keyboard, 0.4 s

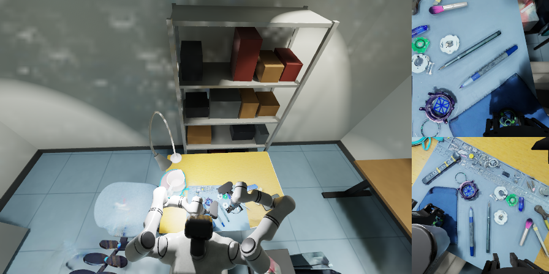R 189 1067 293, 0 100 1, 85 0 53, 24. L 21 1177 260, 15 99 0, -7 1 -100, 36. Camera 1199, 2 77 64, 100 -3 0

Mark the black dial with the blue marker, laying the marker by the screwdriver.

R> x1 L> z13
